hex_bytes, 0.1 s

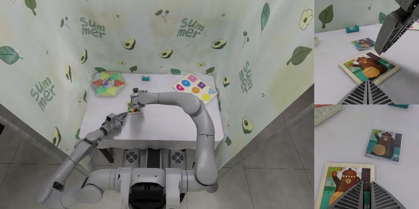R -148 1137 746, -8 87 49, 98 -1 19, 10. L -234 1158 675, 47 42 78, 85 0 -52, 0. Camera 1177, -1 84 55, 100 1 0

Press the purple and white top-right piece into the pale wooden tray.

7688567627F7805824E9E800800800800800800FFF
